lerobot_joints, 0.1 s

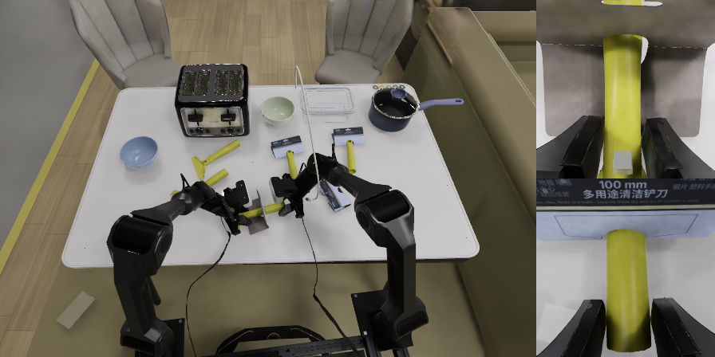R joints 17 124 -86 36 57 -100, 362 -45 30, -12 48 -87, 98 19 -2, 28. L joints -22 113 -63 -51 40 100, 339 70 21, 7 -53 -84, -98 -17 2, 23. Camera -86 27 906, 54 -4 -84, -6 -100 0
{"right_j1.pos": 16.6, "right_j2.pos": 124.0, "right_j3.pos": -85.5, "right_j4.pos": 36.0, "right_j5.pos": 57.4, "right_j6.pos": -100.2, "right_grip.pos": 35, "left_j1.pos": -22.2, "left_j2.pos": 113.4, "left_j3.pos": -62.8, "left_j4.pos": -50.9, "left_j5.pos": 39.6, "left_j6.pos": 99.9, "left_grip.pos": 28}

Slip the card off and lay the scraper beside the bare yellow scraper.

{"right_j1.pos": 16.4, "right_j2.pos": 124.0, "right_j3.pos": -85.4, "right_j4.pos": 36.0, "right_j5.pos": 57.3, "right_j6.pos": -100.4, "right_grip.pos": 54, "left_j1.pos": -22.0, "left_j2.pos": 113.4, "left_j3.pos": -62.8, "left_j4.pos": -50.8, "left_j5.pos": 39.7, "left_j6.pos": 99.8, "left_grip.pos": 0}
